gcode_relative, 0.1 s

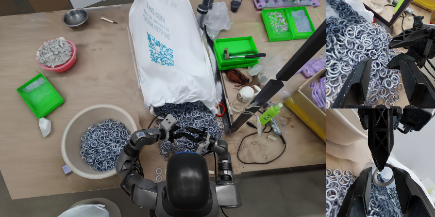R 266 -25 171, 41 91 4, 56 -28 78, 28. L 269 -4 173, 29 -81 -52, -77 -52 37, 37. Camera -6 60 1084, 39 2 -92, 0 -100 -2

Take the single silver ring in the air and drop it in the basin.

T1 G91 G1 X0.0 Y0.0 Z0.0 A0.0 B0.0 C0.0 S9.9
T2 G91 G1 X0.1 Y-0.4 Z0.2 A0.0 B0.0 C0.0 S36.4
